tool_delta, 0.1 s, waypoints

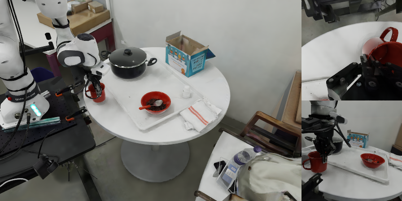R -285 774 874, -1 100 3, -39 -3 92, 4. Camera 855, 0 69 73, 100 0 0

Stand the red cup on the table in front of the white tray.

R488499514499500500496
